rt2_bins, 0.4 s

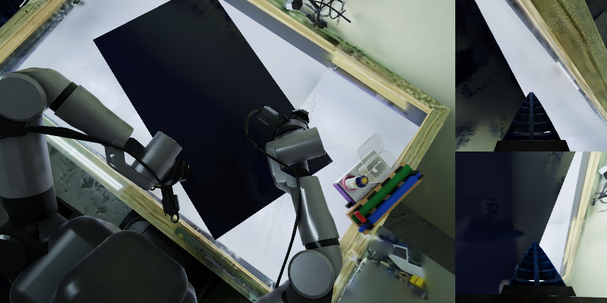R 609 -96 62, 52 11 -85, 85 6 53, 0. L 254 111 21, 0 -2 -100, -75 66 -1, 0. Camera 249 -66 927, 18 9 -98, 60 -80 4

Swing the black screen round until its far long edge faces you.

0 128 128 128 128 128 128 255 133 110 128 118 127 117 255
